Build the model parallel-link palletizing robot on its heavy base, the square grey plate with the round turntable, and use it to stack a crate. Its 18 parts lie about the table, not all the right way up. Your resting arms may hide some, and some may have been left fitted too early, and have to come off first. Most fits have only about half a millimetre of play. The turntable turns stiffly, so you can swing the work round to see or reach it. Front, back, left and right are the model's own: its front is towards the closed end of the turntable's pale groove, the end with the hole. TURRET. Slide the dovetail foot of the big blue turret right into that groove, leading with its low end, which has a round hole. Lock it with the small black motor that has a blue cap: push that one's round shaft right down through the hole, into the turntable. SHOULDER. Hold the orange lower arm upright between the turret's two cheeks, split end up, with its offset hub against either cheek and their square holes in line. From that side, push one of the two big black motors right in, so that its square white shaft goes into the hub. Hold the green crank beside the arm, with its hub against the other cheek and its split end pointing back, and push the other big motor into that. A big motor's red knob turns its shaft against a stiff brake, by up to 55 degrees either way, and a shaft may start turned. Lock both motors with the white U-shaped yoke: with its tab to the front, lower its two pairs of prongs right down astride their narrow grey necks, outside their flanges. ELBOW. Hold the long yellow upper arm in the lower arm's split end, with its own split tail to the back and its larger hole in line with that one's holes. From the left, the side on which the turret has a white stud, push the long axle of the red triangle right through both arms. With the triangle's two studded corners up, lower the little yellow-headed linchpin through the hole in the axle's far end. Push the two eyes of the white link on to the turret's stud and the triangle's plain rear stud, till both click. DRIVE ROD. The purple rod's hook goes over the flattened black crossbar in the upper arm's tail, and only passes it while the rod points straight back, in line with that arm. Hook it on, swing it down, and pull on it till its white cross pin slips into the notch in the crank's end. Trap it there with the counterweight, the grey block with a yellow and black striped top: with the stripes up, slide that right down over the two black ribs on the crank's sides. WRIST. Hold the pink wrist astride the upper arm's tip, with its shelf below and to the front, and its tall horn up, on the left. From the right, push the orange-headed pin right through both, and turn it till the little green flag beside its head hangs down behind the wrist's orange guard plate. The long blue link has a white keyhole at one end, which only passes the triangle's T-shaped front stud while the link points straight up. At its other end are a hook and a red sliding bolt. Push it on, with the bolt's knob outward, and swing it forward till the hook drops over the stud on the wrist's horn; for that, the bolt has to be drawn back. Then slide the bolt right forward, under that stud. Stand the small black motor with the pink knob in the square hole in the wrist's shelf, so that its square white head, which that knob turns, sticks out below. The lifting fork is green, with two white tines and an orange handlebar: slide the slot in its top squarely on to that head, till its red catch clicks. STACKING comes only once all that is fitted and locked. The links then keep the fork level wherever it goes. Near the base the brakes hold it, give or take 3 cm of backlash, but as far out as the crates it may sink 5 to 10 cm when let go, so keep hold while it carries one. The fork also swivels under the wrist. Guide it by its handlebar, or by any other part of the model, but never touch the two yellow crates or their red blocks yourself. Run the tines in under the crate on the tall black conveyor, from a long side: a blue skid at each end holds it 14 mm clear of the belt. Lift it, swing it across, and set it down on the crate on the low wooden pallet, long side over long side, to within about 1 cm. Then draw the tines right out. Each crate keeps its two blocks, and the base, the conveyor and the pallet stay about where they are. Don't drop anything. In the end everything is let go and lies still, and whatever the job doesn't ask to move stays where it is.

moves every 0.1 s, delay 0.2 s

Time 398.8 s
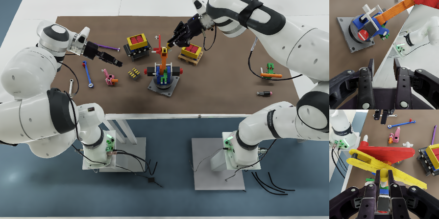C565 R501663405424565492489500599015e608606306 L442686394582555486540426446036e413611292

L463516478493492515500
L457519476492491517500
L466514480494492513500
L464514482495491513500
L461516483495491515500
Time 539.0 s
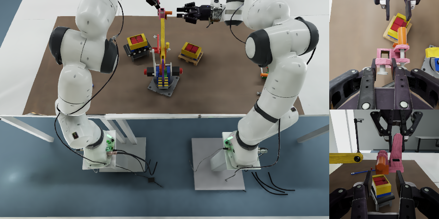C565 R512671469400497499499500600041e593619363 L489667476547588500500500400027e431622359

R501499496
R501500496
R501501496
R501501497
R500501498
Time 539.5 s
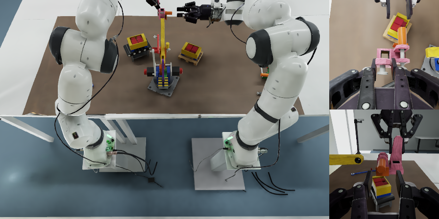C565 R512670469400497499499499600041e593618363 L488667476547588500500500400027e431622359

hold
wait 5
R492500500
R484499499501501500500
R478499499502502500500
R477498501502503500500
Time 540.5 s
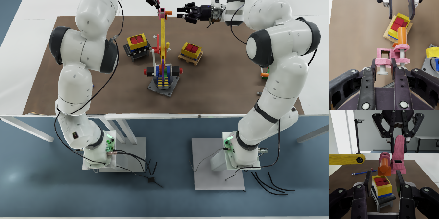C565 R511670468400497498498500600041e593618362 L489667477547588501501500400027e431622359

R479497502502503500500
R486497503502503501500
R489498504502503501500
R491498505501503501500
R490499505
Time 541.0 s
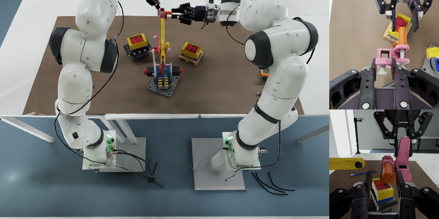C565 R504670466400498499499499600041e591618361 L489667477547588501501500400027e431622359

R489499505
R488498505
R490498505
R492498506
R495498506
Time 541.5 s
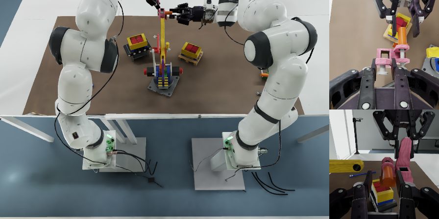C565 R501670466400498500500499600041e590618361 L488667477547588500501500400027e431622359

R497498507
R497498507
R497498507
R497498506
R498498504
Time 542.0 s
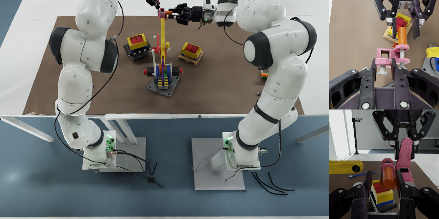C565 R500670466400498501501499600041e590618361 L488667477547588500501500400027e431622359

R499499503
R500500503
R500501502
R501502502
R501502502
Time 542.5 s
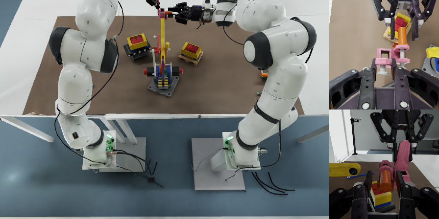C565 R500669467400497502502498600041e590618361 L488667477547588500501500400027e431622359

R501502502
R500502501
R499502501
R499502500
R499502501
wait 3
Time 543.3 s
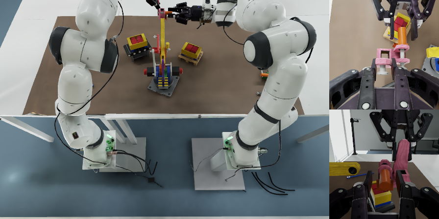C565 R500670467400497502502498600041e590618361 L488667477547588500501500400027e431622359

hold
hold
hold
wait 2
R501499499500499500460
R501499499500499500460
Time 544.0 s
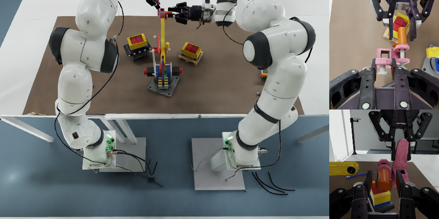C565 R500670468400497502502498600041e590618362 L488667477547588500501500400027e431622359

R501500499500500500460
R500501499500500500477
R500501499500500500483
R500501499500500500483
R500501499500500500483
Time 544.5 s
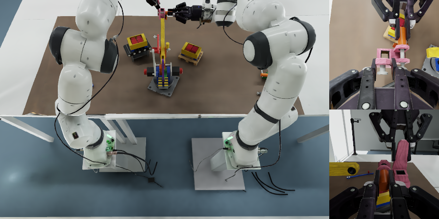C565 R500670468400497501501498600016e590618362 L489667477547588501501500400027e431622359

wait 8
R500500499495500500490
R500500499490500500490
R500500500485499500490
R500500500482499500490
R500500500481499500490
R500500500481499500490
R500500500481499500490
R499500500481499500490
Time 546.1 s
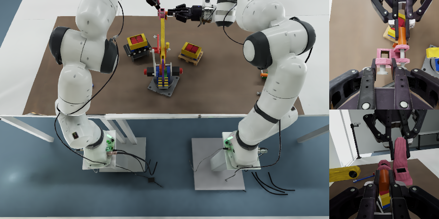C565 R500670468400497501501514599016e590618362 L489667476547588500501500400027e431622359

R499500500481499499490
R499500500481499499490
R499500500481499499490
R499501500481499499490
R499501500481499499490
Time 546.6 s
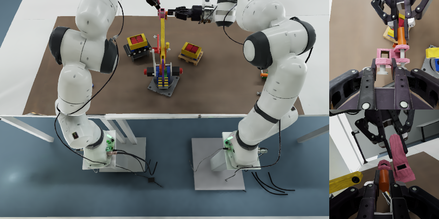C565 R500670468400496501500535594016e590618362 L489667476547588500500500400027e431621359

R499501500481499499490
R499501500481499499490
R499501500481499499490
R498501500481499499490
R498501500481499498490
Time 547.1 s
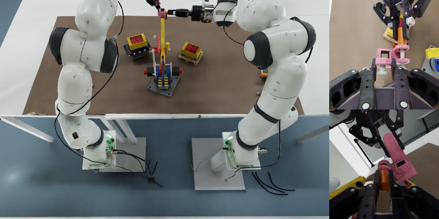C565 R500670468400496501499554584016e590618362 L489667476547588500500500400027e431621359

R498501501481499498490
R498501501481499498490
R498501500482499498490
R498501500482499498490
R498501500482499498490
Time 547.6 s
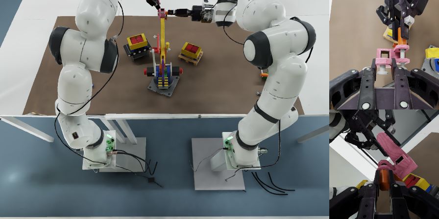C565 R500670468400496501498572570016e590618362 L489667476547588500500500400027e431621359

R498501500481499498490
R498501500481499498490
R499501500481498498490
R499501500482498498490
R499501500482498498490
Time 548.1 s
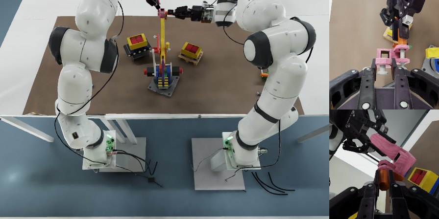C565 R500670468400496502497585553016e590618362 L489667476547588500501500400027e431621359

R498501500482498498490
R498501500481498498490
R498500500486498498490
R498500500492498498490
R498500500496499498490
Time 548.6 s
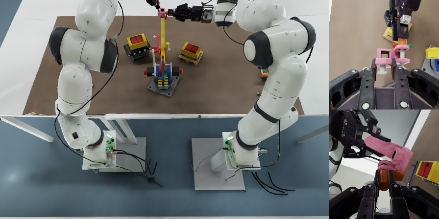C565 R500670468400495502496594534016e590618362 L489667476547588500501500400027e431621359

R498500500497499498490
R498500500498499498490
R498500500498499498490
R499500500498499498490
R499500500494498498490
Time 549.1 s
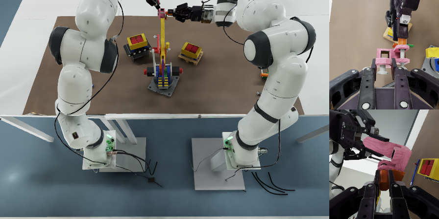C565 R500670468400495502496596529016e590618362 L489667476547588500501500400027e431621359

R499500499490498498490
R500501499484498499490
R501501499479499499490
R503501499481499500490
R504501499485499500490
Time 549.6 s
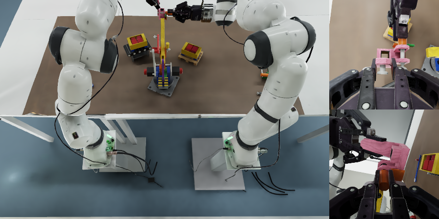C565 R500670469400497501497599517017e591618363 L488667476547588501501500400027e431621359

R505500499494499500490
R506500499502499500490
R507500499512500500490
R508500499520500500490
R508500499525500500490
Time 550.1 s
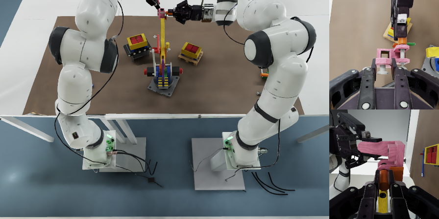C565 R500670469400497501497600504017e591618363 L488667477547588501501500400027e431621359

R509500498527501500490
R510500498523501500490
R510500498519501500490
R512501498509500500490
R512501498501500500490
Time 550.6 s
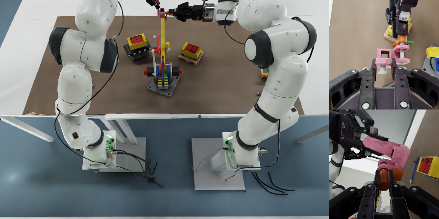C565 R501670469400497501497595530017e591618363 L488667477547588501501500400027e431621359

R513501498491500500490
R513501498484500500490
R513501498478500500490
R514501498476500500490
R514501498480500500490
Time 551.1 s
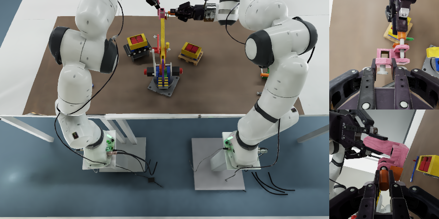C565 R503670469400497500497597524017e592618363 L488667477547588501501500400027e431621359

R514501498484501500490
R514501498494501500490
R514501498501501500490
R516500498511502500490
R517500498519502500490
